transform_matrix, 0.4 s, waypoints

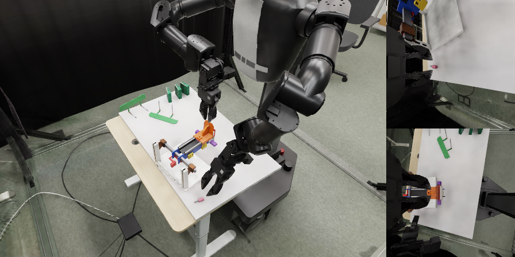R 275 -5 216, 2 1 -100, -15 99 1, 20. L 428 205 46, 50 -6 -86, 8 100 -2, 32. Camera 788 645 964, -40 -59 -70, -83 56 0
right matrix: -0.988 -0.151 0.025 0.275 -0.151 0.989 0.009 -0.005 -0.026 0.005 -1.000 0.216; gripper: 0.020
left matrix: -0.859 0.083 0.504 0.428 0.060 0.996 -0.062 0.205 -0.508 -0.023 -0.861 0.046; gripper: 0.032

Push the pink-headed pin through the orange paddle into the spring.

right matrix: -0.988 -0.151 0.026 0.275 -0.151 0.988 0.010 -0.005 -0.027 0.006 -1.000 0.216; gripper: 0.021
left matrix: -0.862 0.120 0.493 0.446 0.106 0.993 -0.056 0.212 -0.496 0.004 -0.868 0.020; gripper: 0.033
